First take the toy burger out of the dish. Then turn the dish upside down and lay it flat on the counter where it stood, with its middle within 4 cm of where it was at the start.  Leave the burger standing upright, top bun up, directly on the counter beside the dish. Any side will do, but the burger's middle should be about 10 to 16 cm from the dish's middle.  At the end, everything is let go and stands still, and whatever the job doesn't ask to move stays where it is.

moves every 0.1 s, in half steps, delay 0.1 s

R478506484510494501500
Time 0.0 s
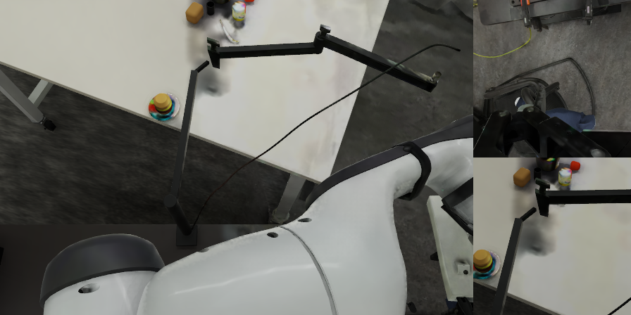C567 R577667262486597479511523597088e471587242

R456514467523488501500
R413526446539476502500
R378532430551466500500
R347536439551458498500
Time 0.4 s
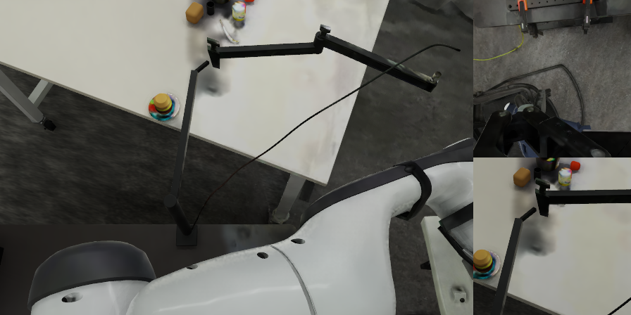C567 R569670255482598491503510599088e464590239

R329540456549454497500
R318540495536450499500
R313538523527450502500
R322532555513450504500
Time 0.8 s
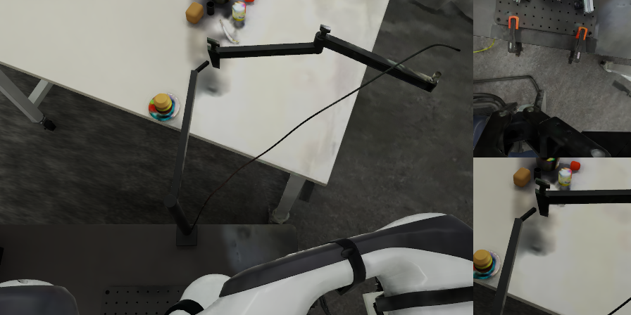C567 R542676251477597506478489597088e441602229

R331526573504450506500
R344518590496450505500
R354510599490452505500
R366502607485454506500
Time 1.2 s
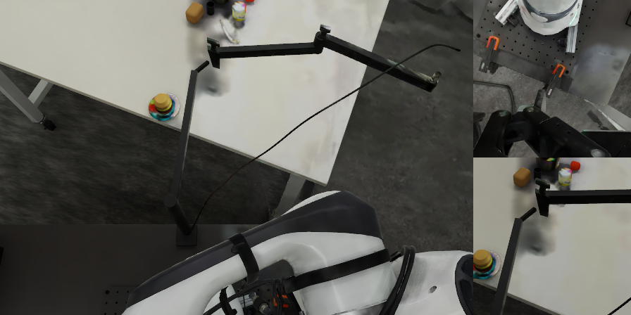C567 R522679263472596500457488589088e431611221

R372496614484458505500
R381488619483458507500
R386478622485458508500
R390470628487456508500
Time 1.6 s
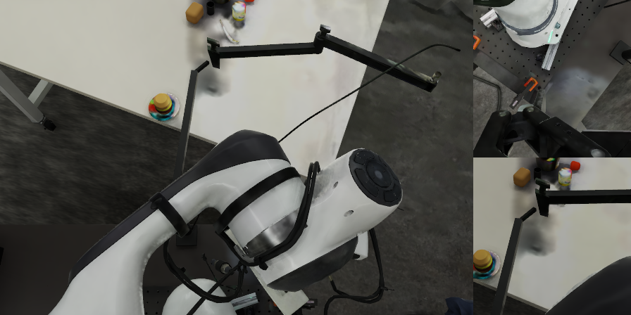C567 R501679282473595485435494576088e432612214

R392464635488456511500
R393462639491452510500
R394460642492450510500
R395460646497448508500
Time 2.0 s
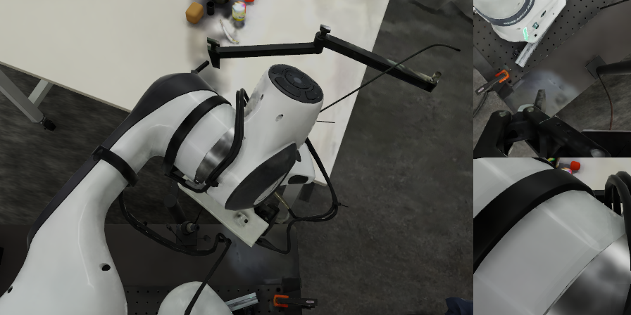C567 R487676299477594476420495560088e439606216

R394462650503444505500
R392464650508438503500
R390464649512432502500
R399468635515432501500
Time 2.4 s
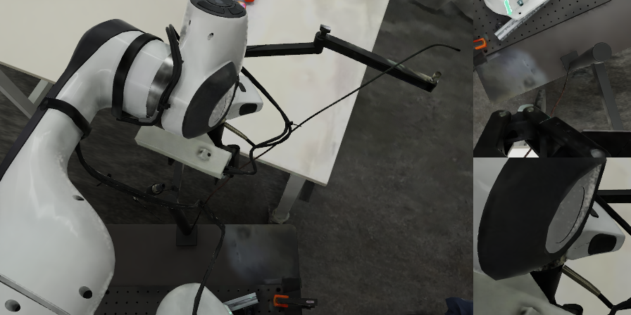C567 R471673319485595474406495533088e447598223

R412472618515434499500
R438478593514446496500
R455482572511456497500
R476486547507472498500
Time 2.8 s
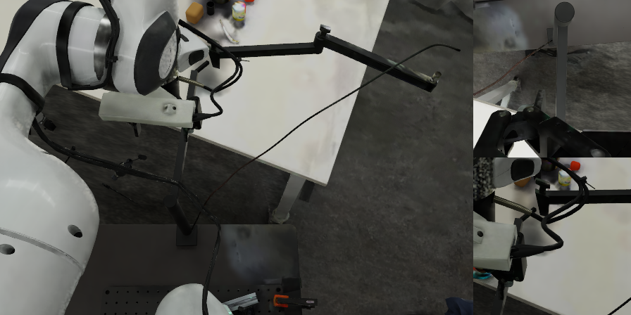C567 R459670333494597478400495505088e453594229

R491488528503484499500
R501490517500490500500
R504490512500494500500
R505492510
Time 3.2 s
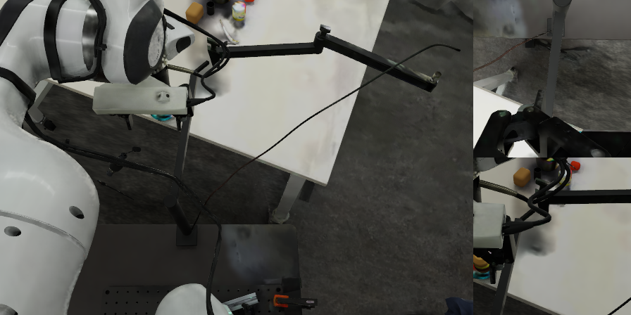C567 R457670336495598479400495499088e455592231

R503492509
R504492508
R503494505
hold
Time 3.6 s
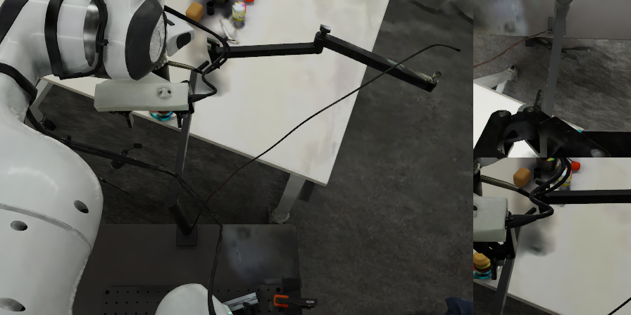C567 R457669337496598479400495498088e456592232

hold
hold
hold
R494508506503486492500
R485514514503472484500
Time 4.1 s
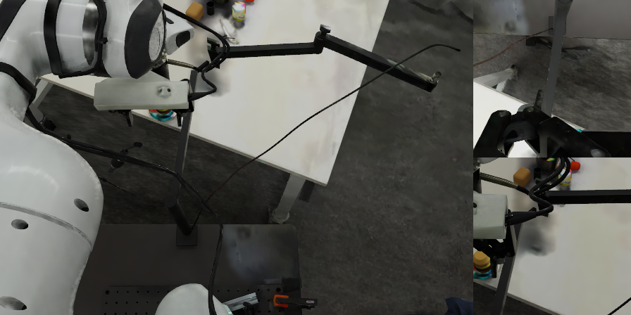C567 R457669337497598479400496496088e456592232

R470526528507448473500
R458534539508432463500
R451540547507422458500
R450544549506418458500
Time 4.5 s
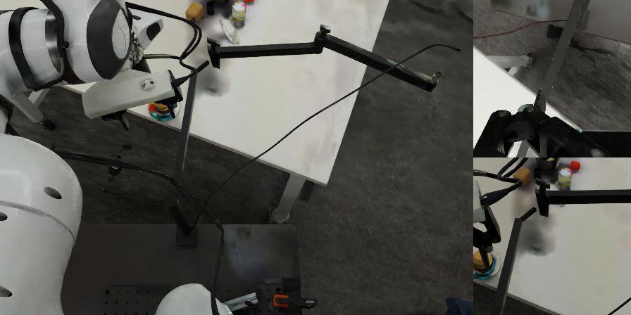C567 R453674342520597485407514466088e455593234

R453550554503416459500
R457556555501416458500
R460564558499414460500
R459572560497414459500
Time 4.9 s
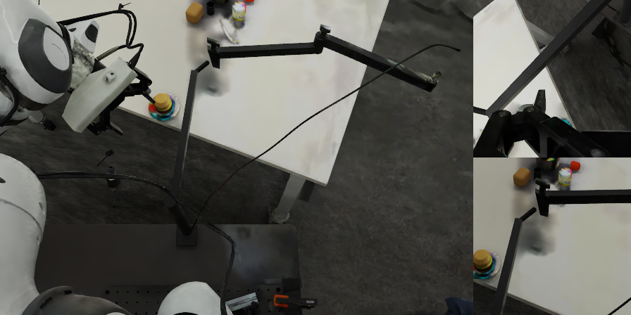C567 R444683351547588504442535427088e451595238

R461584561492414460500
R463598561491416457500
R468610565488416454500
R469618570487416451500
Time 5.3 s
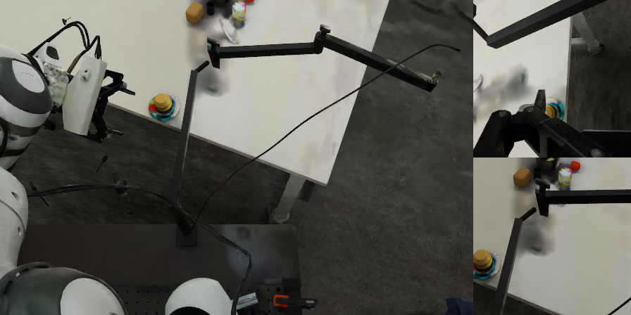C567 R435696359557579524487538408088e443600242

R469628574485416449500
R467636575483418448500
R464644579480420447500
R460648582478420444500
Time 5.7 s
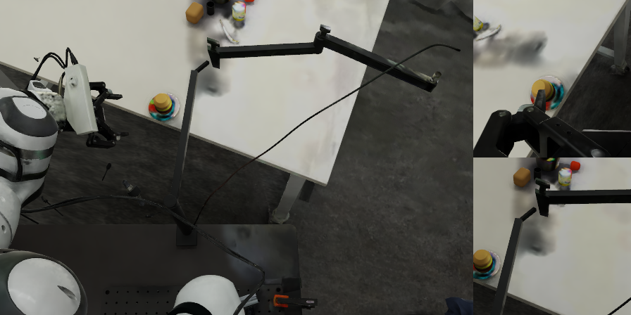C567 R429714367559570541530528409088e433609246

R461634580479428449500
R462620578482436454500
R467594567487452464500
R470572558490462472500
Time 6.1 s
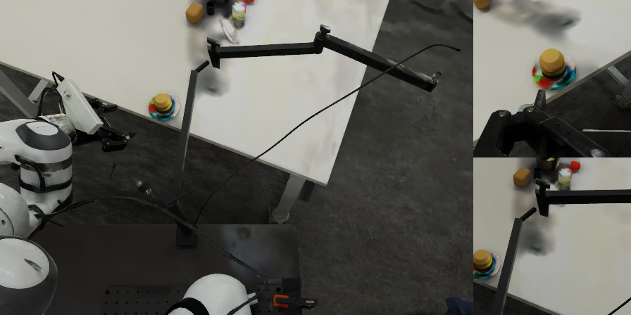C567 R424734376558562553564506423088e422622252

R478540541496476482500
R484518529499486489500
R489504520501494496500
R493498515
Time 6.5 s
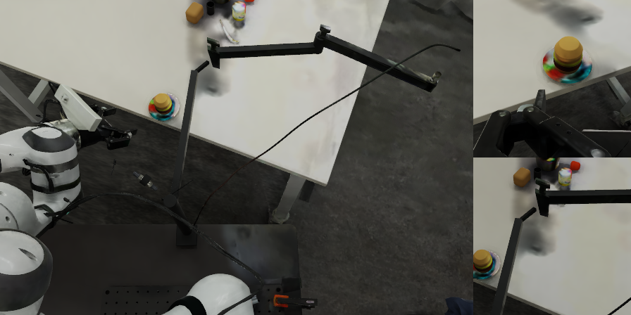C567 R422739380557559557571499429088e419629254

R496498511
R499500510
R499500508
R498500506
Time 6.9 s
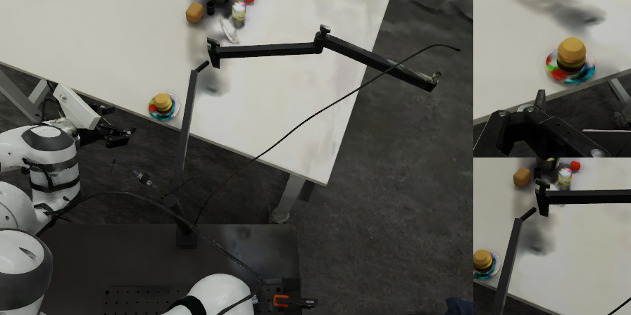C567 R422739381557559557571499430088e418630255

R499500504
hold
hold
hold
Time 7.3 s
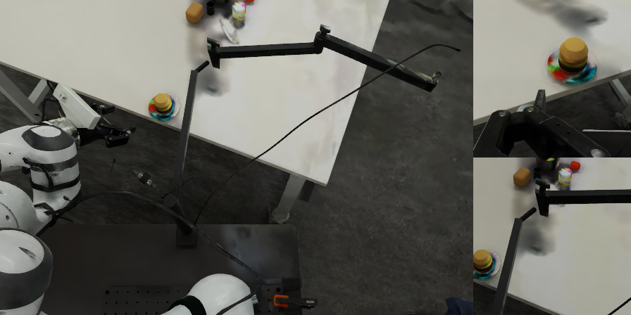C567 R421739381557559557571499430088e418630255

hold
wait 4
R520514517
R539526536
R566546562
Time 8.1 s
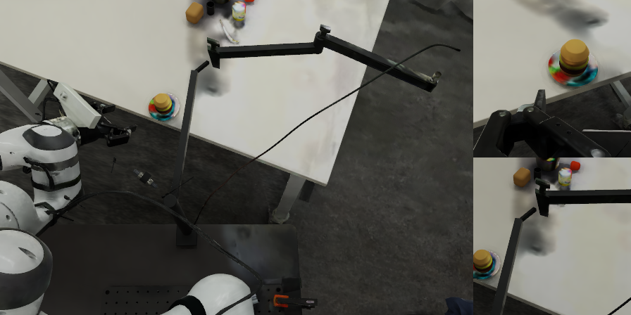C567 R423739383557559558572500430088e418632257

R584562583
R593572594
R590580597
R568574581
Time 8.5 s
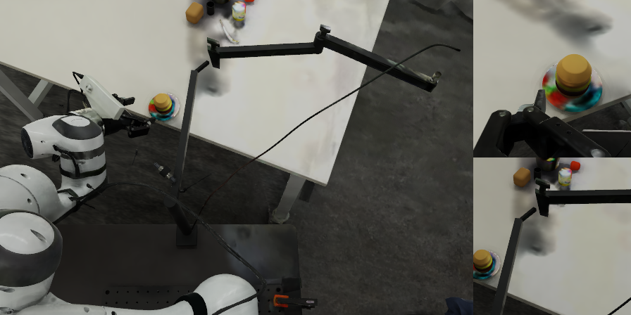C567 R437747395557559557571501429088e418639265

R546564564
R524546544
R509534530
R500522519
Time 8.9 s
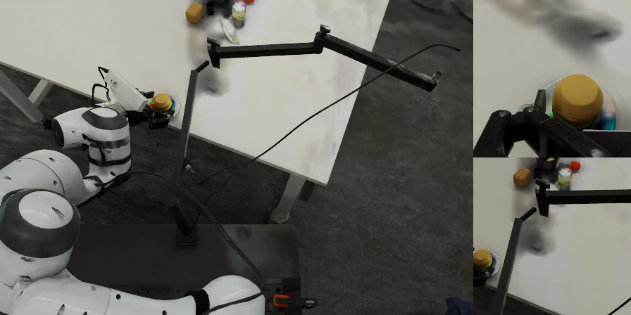C567 R445755403558558558571500429088e419646273

R498516512
R497512508
R498510506
R499508504
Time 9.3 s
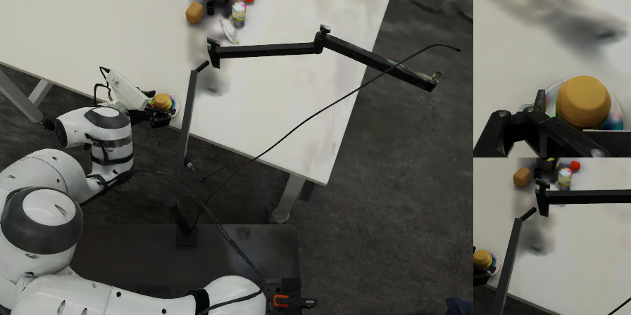C567 R445756404558557558571500430088e419648275

R499508502
R499508502497500503460
R498504499497500501460
R498502499497500501460
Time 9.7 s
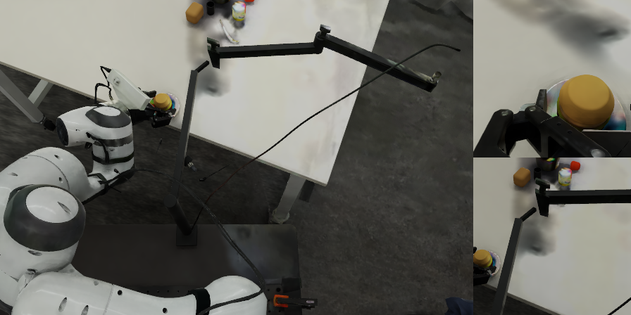C567 R445757405557558558571500430075e420649276

R497498497499500502460
R497498497500500500460
R499498496500500500460
R499498496500500500460
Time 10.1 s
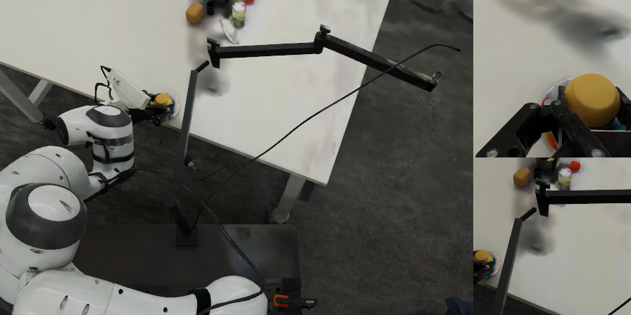C567 R444757405557559558571500430050e420649276

R501498496500500500460
R501498496500500500460
R501498496
R501498496
R501498496
R501498496
R501482496
R501468496
R501452496
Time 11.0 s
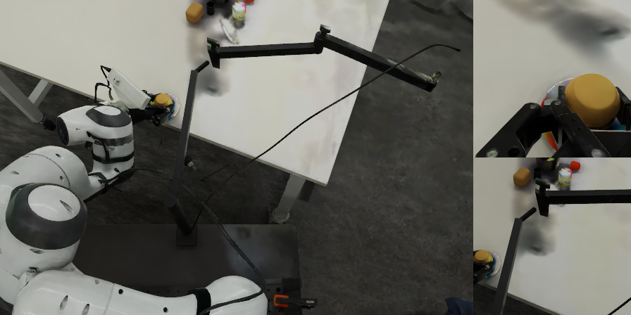C567 R444756405556559558571500430050e420647276

R501438496
R504448495
R506464496
R508478494
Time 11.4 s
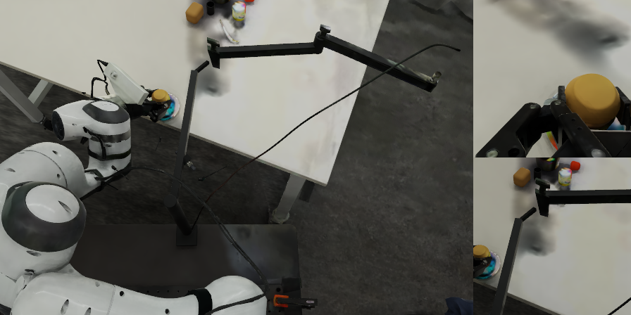C567 R443751405555560558572501430050e421644275

R509488497
R509490499
R507490498
R506488500
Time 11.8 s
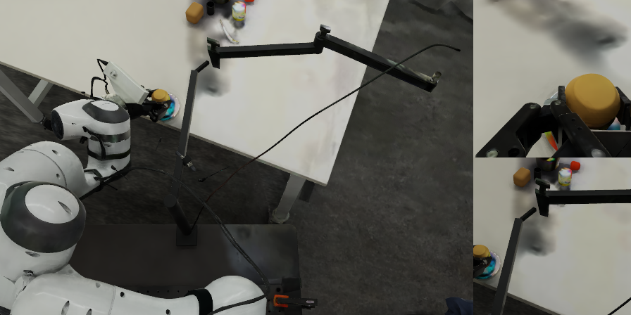C567 R444750404555560557572501430050e421642275

R504490501
R504494501
hold
hold
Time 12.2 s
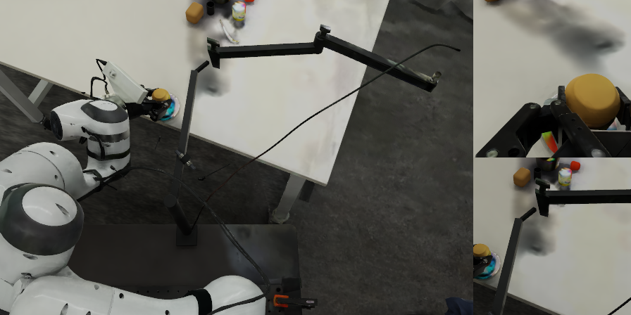C567 R444749404557559558572499430050e421642274

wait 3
R486500516500496500490
R472500533500490500490
R448502563500478500490
R429504588499470502490
R418514608499460502490
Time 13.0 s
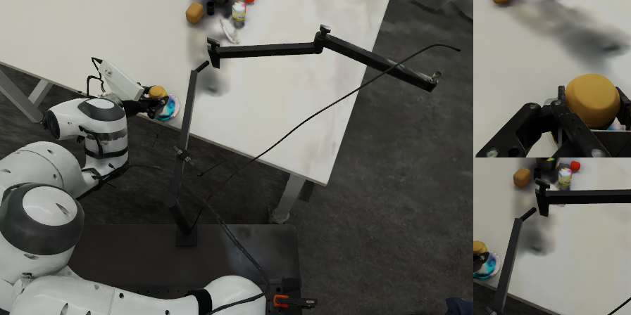C567 R438747410552558563577500437050e422644276

R416524615499456502490
R421536613498454499490
R425546606498452499490
R438554585498464499490
